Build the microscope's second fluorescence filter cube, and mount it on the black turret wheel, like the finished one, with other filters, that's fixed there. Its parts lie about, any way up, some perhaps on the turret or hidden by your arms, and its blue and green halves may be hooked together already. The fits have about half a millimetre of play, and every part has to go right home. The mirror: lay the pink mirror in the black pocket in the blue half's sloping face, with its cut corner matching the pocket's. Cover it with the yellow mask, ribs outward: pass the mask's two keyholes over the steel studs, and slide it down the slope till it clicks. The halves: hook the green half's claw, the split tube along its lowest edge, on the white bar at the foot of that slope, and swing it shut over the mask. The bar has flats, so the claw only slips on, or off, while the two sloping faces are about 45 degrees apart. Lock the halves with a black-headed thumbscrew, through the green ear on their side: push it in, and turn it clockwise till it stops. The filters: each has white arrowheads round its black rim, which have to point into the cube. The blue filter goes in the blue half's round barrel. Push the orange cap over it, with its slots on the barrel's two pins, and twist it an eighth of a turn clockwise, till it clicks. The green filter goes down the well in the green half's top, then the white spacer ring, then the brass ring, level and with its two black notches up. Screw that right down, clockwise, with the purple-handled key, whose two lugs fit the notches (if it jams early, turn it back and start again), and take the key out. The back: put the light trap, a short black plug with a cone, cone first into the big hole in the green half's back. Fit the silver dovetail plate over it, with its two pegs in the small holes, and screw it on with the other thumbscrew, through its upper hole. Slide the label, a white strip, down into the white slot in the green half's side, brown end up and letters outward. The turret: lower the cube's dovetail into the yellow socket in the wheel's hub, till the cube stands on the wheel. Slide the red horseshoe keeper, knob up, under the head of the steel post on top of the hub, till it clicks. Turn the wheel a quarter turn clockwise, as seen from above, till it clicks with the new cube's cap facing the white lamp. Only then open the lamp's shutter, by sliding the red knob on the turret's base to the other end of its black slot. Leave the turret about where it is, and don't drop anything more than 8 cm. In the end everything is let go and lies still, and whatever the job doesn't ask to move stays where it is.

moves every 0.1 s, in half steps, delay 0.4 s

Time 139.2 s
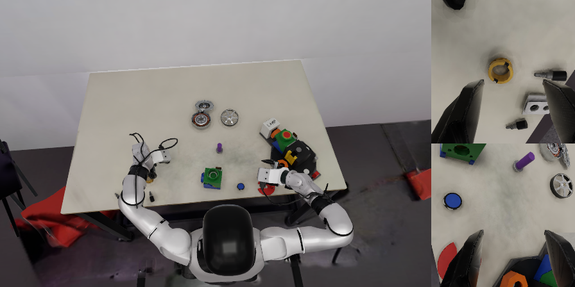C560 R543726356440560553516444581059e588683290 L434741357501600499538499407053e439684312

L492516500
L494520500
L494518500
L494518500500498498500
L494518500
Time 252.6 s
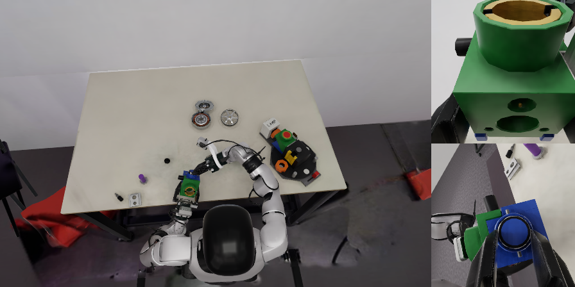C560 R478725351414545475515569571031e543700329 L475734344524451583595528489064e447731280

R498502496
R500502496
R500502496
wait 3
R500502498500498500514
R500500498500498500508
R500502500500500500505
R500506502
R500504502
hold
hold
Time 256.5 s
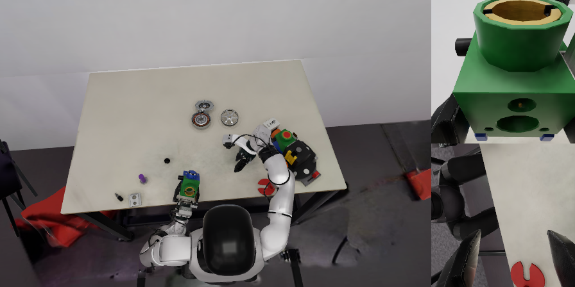C560 R521730359458585469514539591065e551683329 L475734344524450583596527489064e447731280

R561498521517486479500
R565500522519484477500
R575502524521484473500
R565500522517486477500
R563500521517484477500
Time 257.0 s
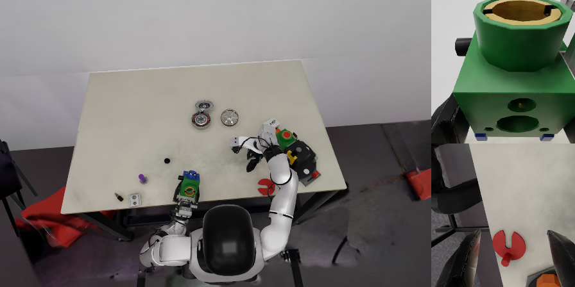C560 R534733362477594475507528596065e554682328 L475734344524450583595527489064e447731280

R575502524521482473500
R565500520517486477500
R567502520517484475500e510486493
R573502524519482475500
R565500520515486479500
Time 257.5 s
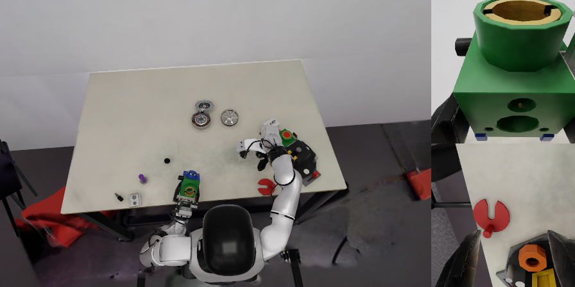C560 R547736365495599484500516599065e556681327 L475734344524450583595527489064e447731280

R559504517513488481500
R555506517513490481500
R555508515513490481500
R547504515513492483500
R537500512511494489500
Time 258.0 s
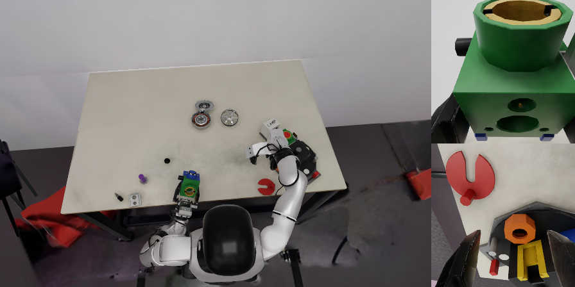C560 R559739368512599494490508599065e560680326 L475734344524450583595527489064e447731280

R530500510509496490500
R526502507506498492500
R524502507504498492500
R524502509504498494500
R523500511506498494500
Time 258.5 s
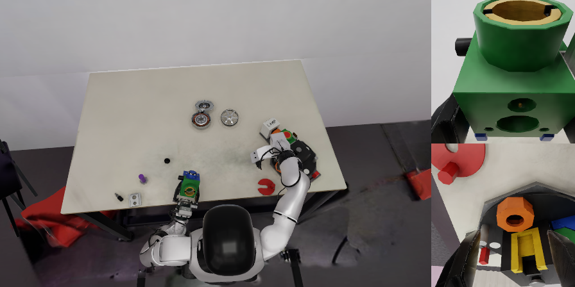C560 R567743369522598501484502599065e561681325 L475734344524450583595527489064e447731280

R521498511506498494500
R520496509506500494500
R516492507504500496500
R512490507
R514488507
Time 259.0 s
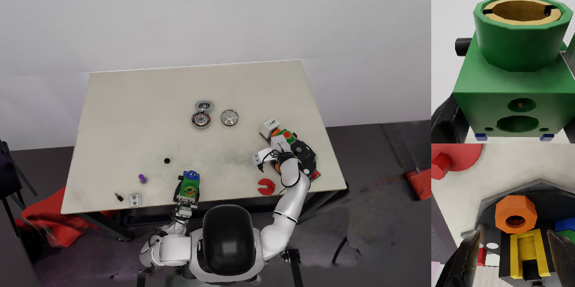C560 R569746370525597503481501598065e562682325 L475734344524450583595527489064e447731280

R514488507
R512486507
R510490505
R506492504
R504494502
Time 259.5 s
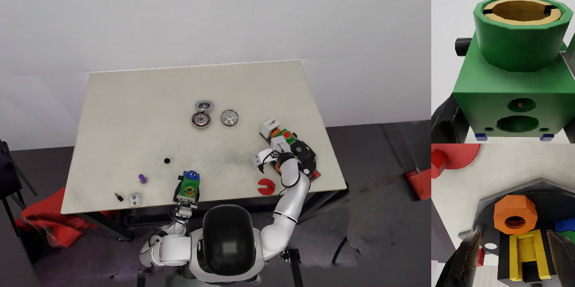C560 R570746370526597504481501598065e562683325 L475734344524450583595527489064e447731280

R502496502
hold
hold
hold
R502518500
